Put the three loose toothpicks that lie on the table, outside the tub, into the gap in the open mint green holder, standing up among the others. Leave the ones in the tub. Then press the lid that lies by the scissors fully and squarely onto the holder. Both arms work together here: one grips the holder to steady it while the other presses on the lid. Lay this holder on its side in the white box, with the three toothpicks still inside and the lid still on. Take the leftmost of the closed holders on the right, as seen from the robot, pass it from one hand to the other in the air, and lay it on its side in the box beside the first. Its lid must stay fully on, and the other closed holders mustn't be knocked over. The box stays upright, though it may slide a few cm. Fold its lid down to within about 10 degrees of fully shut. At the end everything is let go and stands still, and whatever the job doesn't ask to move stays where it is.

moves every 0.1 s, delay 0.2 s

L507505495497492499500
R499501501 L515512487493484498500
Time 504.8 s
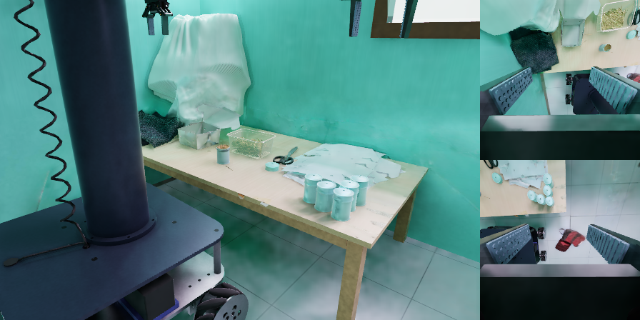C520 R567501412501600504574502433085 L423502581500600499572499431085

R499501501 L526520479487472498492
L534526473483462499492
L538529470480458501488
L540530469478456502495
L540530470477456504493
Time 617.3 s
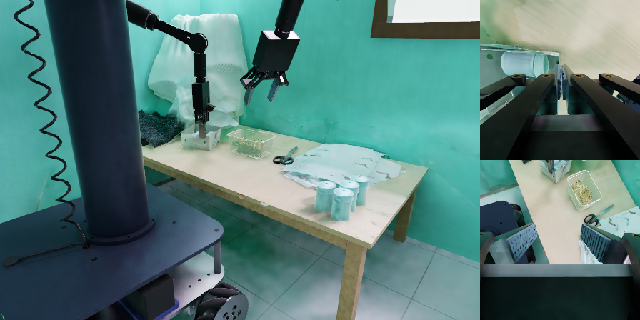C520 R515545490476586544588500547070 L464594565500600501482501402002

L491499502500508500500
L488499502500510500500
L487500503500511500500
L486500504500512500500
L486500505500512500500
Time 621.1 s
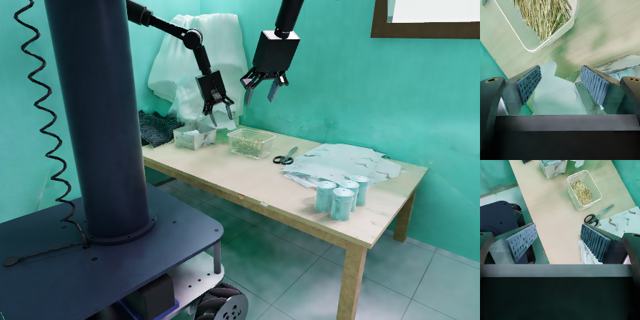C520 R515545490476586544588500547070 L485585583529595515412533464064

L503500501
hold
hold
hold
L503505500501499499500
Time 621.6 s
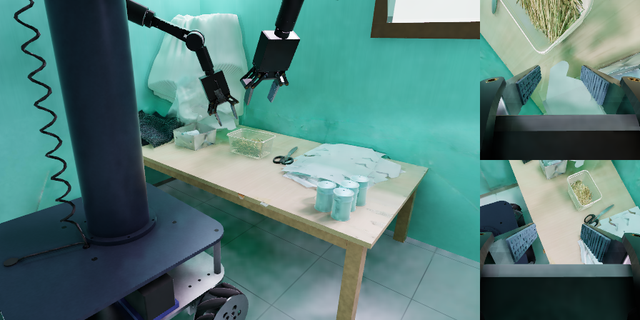C520 R515545490476586544588500547070 L489585585532593516411536471064

L506510501
L507513501
L507514501500499499500
L506515500
L506514501
L505514502
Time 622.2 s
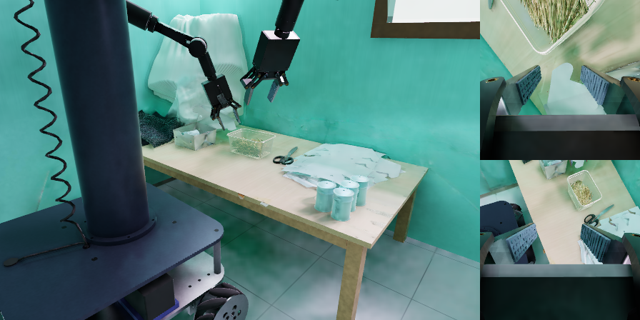C520 R515545490476586544588500547070 L493590586534592518412538471064

L504514502
L504511500
L504507498
L502503499
hold
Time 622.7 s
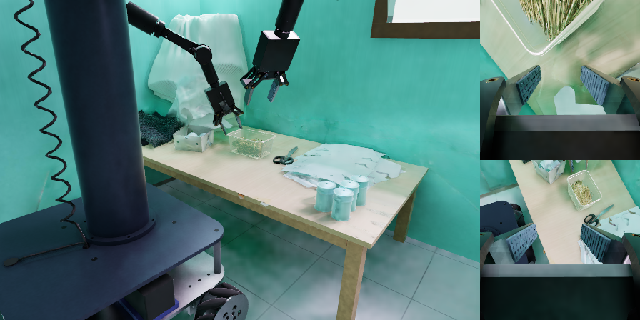C520 R515545490476586544588500547070 L494597588533592518412538470064

hold
hold
hold
hold
L500499501499496499507
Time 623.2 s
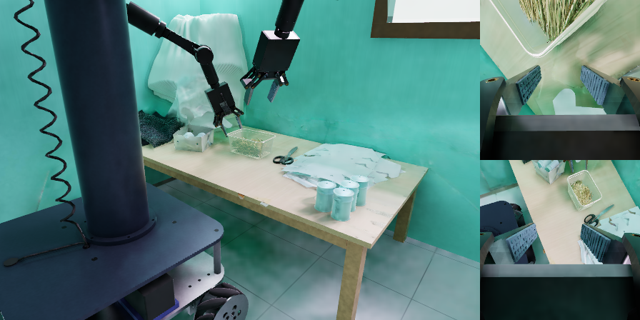C520 R515545490476586544588500547070 L494597587534592518412538470064

L500497503497491498507
L500495505495485497520
L500493508495481497517
L500494508494480497513
L499495508494479497505
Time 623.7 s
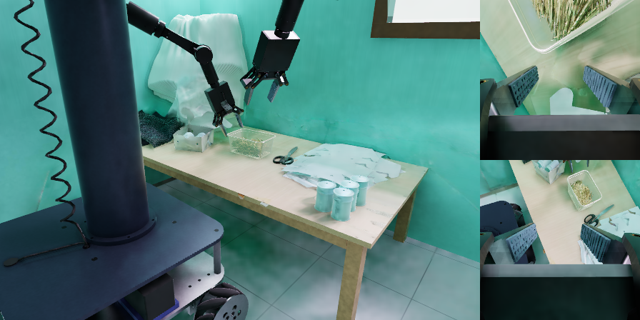C520 R515545490476586544588500547070 L494596588534592518421538453075

L497499509494479497500
L496503508494480497500
L495504507495484497500
L496504505497489498500
L494504506499494499500
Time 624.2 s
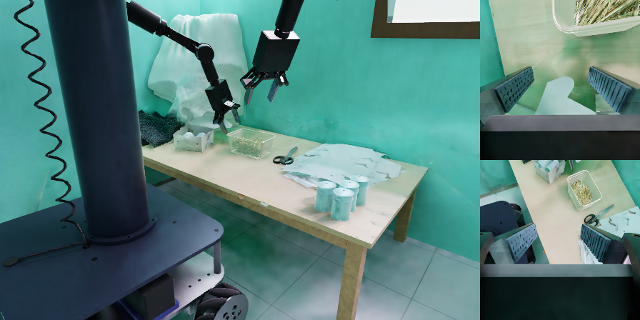C520 R515545490476586544588500547070 L493595593532592521448536422082

L494503504
L496502503
L498500503
hold
hold
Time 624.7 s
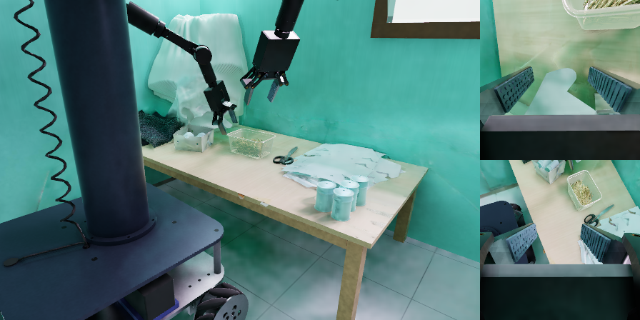C520 R515545490476586544588500547070 L490596595532592522453535419082

hold
hold
L500500500499499500495
L500500500499499500495
L500500499500500500495
L500500500500500500492
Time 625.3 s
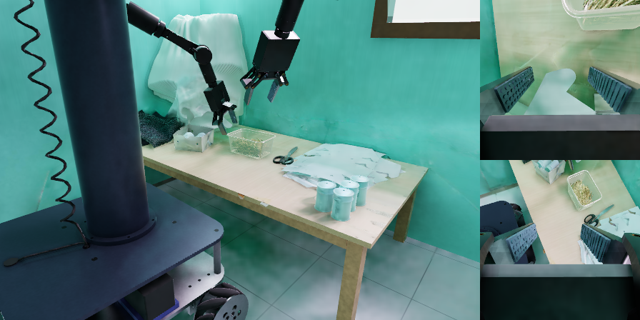C520 R515545490476586544588500547070 L490596595532592521454535418079

L500501500500500500492
L500500500500500500492
L500500499500500500492
L500500500500500500492
L500500501500500500495
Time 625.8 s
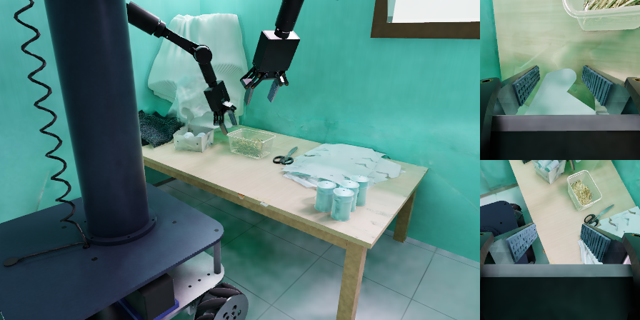C520 R515545490476586544588500547070 L491596595532592521453535419067

L501500500500500500492
L500500500500500500492
L500500499500500500495
L500500500500500500492
L500500501500500500492
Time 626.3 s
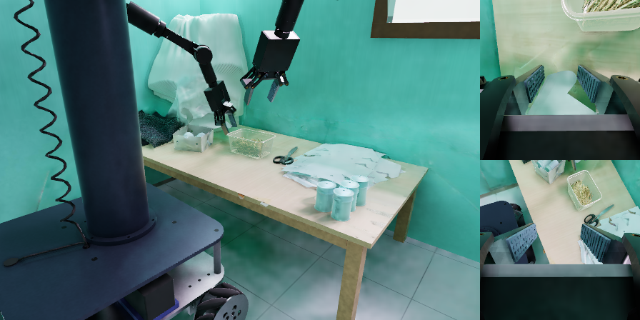C520 R515545490476586544588500547070 L491596595532592521454535419052

L500500500500500500495
L500500500500500500494
L500500500500500500495
L500500500500500500495
L500500500500500500506
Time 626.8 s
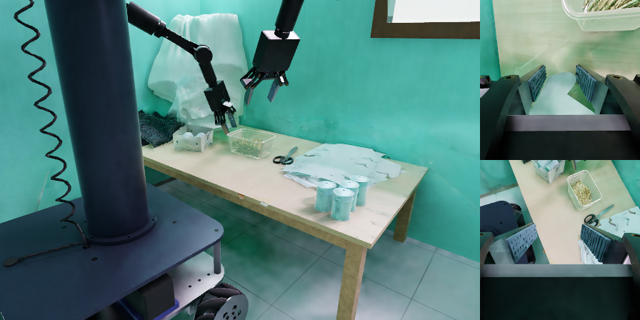C520 R515545490476586544588500547070 L491596595532592521454535419049

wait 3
L500499500502501499500
L501498499503502499500
L501498500505504499500
L503496498506505498500
L503496497507507497500
L505496496508508497500
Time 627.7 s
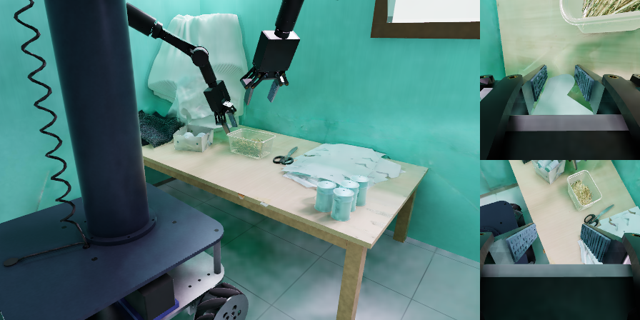C520 R515545490476586544588500547070 L492595594535590525450540423045

L505496494509509497500
L500500500500500500500
L500500500500500500500
L505496497502502498500
L502499496
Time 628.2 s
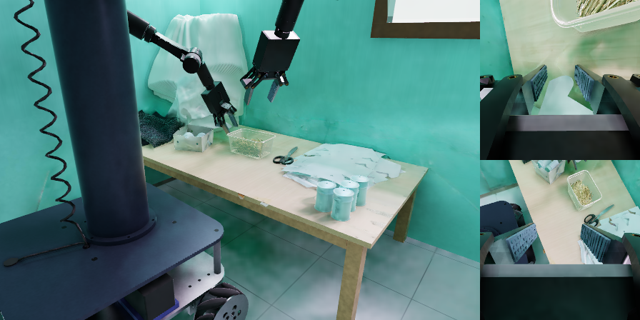C520 R515545490476586544588500547070 L493594594538587530446547431045

L501499498
L501499498
L501498498
L502498498
hold
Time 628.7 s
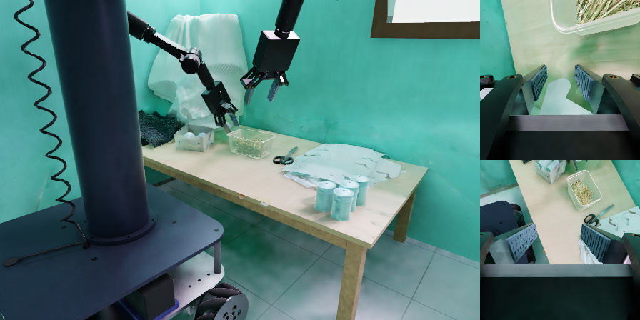C520 R515545490476586544588500547070 L493595593539587530445548432045

hold
hold
L501495496500500500514
L502490491500500500509
L499485489500500501507
L496481489
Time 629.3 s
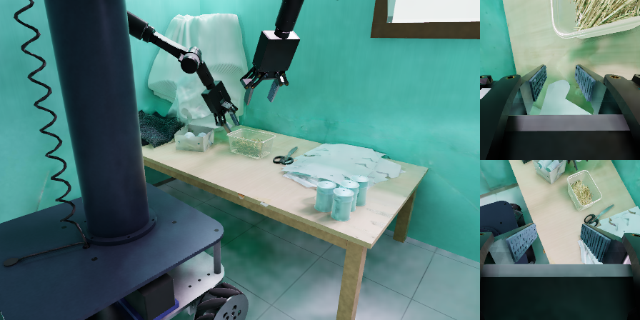C520 R515545490476586544588500547070 L494593591540587530445549432050

L484483485496494502495
L473487480492489504495
L464493474488485508495
L458499468485482510492
L457501466485481511492
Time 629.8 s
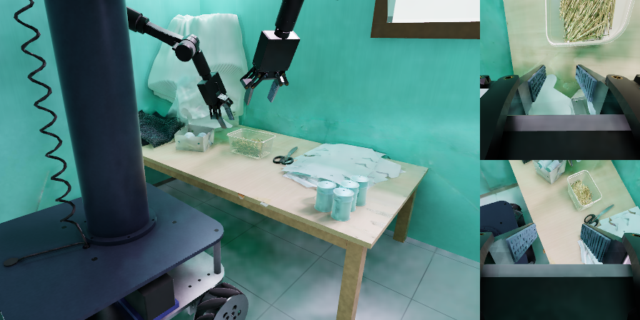C520 R515545490476586544588500547070 L484585581530592525453537420048

L456502466486481512492
L461502469488483511494
L466502473489485510495
L476502481492489508500
L484501487495493505500
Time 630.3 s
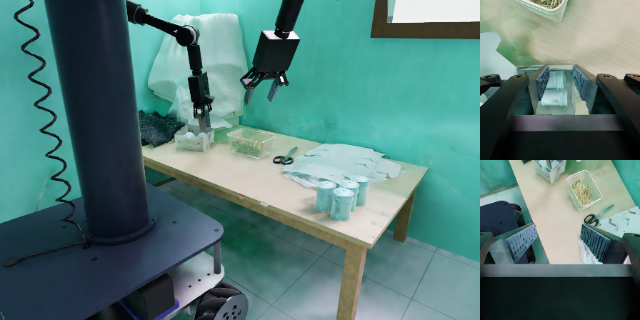C520 R515545490476586544588500547070 L463587563506600506479507402033

L493500493498497502500
L497500499
hold
hold
hold
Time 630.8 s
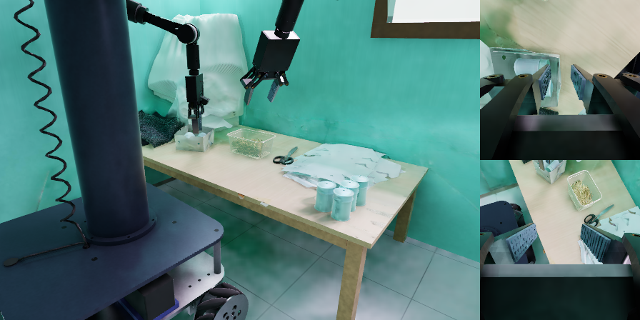C520 R515545490476586544588500547070 L459587560501600502485502401033

hold
L499507500498500501492
L498513501497500501492
L498515501498500500492
L499516500
L499515499
L500513499
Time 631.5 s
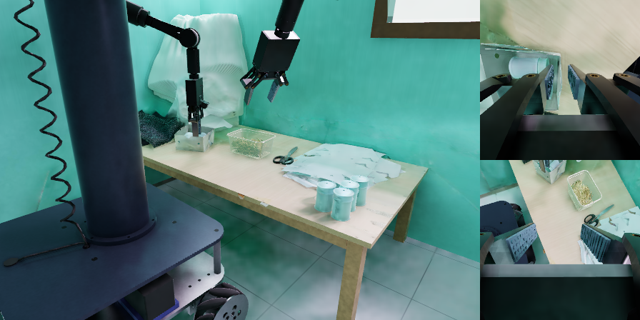C520 R515545490476586544588500547070 L458592561501600500486500401023

L500507499499500500492
L500502500499500500492
L500500501500501500486
L501500500500501500490
L500500499500500500492
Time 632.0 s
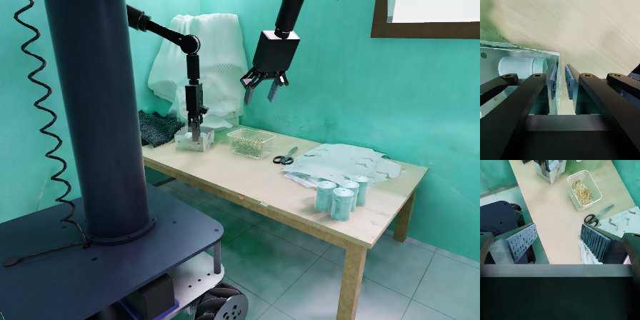C520 R515545490476586544588500547070 L458596561500600499485499401012

hold
hold
hold
L500496500
L500492500
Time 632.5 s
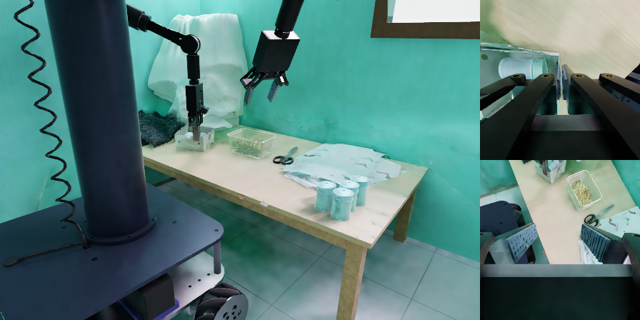C520 R515545490476586544588500547070 L458596561501600499485499401003

L500491501
L500491500
L500495500
hold
hold
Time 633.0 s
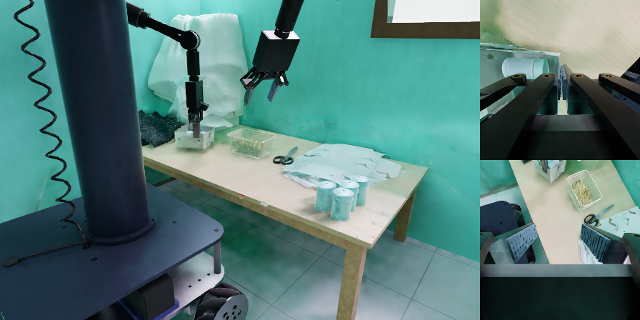C520 R515545490476586544588500547070 L458592560501600499485499401002

hold
L498500499501503500500
L497500499502505500500
L495501498503507499500
L494501498503509498500
L492501499503511497500
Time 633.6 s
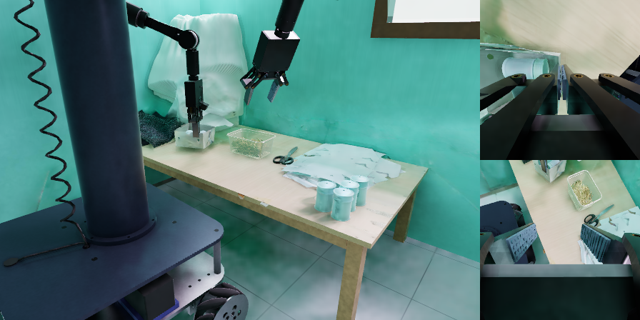C520 R515545490476586544588500547070 L458592560501600500481501402002

L491501500504512497500
L490501501503513499500
L491501501501514499500
L491500502500515499500
L490500504501516500500
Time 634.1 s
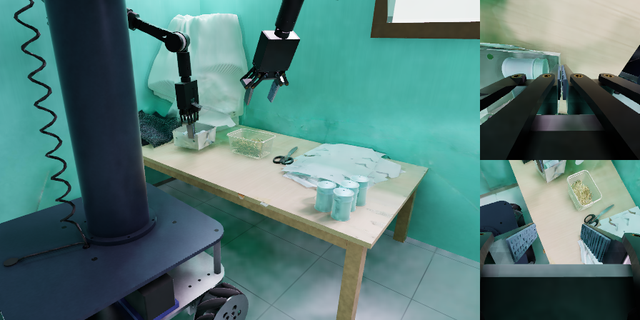C520 R515545490476586544588500547070 L453593559506600505457507410002

L489500505500517500500
L489500505500518500500
L489500507500517500500
L490500507500518500500
R495507507500503500495 L490500508500519500500
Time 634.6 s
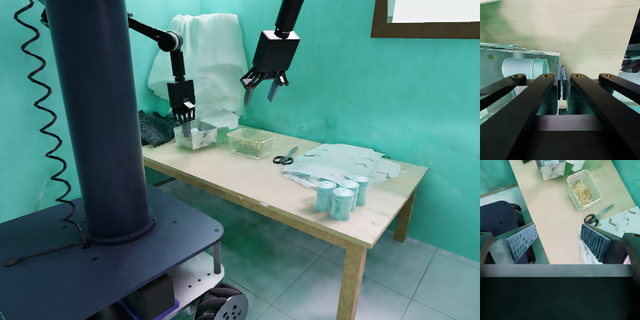C520 R515545490476586544588500547070 L448593562507600504432508427002

R491513513500505499495 L490500508500519500500
R483520522501506499495 L490501509500518500500
R478526529502508499490 L492500510500518500500
R475529531503509499490 L493500510500518500500
R474529532504509499490 L493500510500517500500
